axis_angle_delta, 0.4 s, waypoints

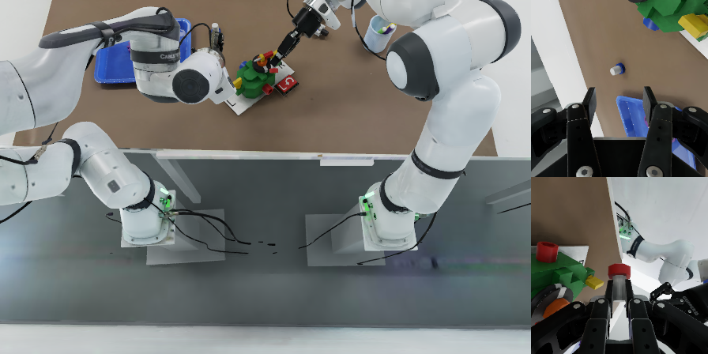R 355 -17 173, -61 64 -46, -52 11 85, 16. L 349 146 215, 76 -3 -65, -63 22 -75, 50. Camera -281 14 1001, 31 -1 -95, 1 -100 1

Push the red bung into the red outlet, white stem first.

right position: 2.5 4.4 2.5; rotation: -0.47 0.65 -0.59 20.2; gripper: 0.0
left position: -2.6 -3.0 -0.1; rotation: 0.60 -0.33 -0.72 23.5; gripper: 5.0
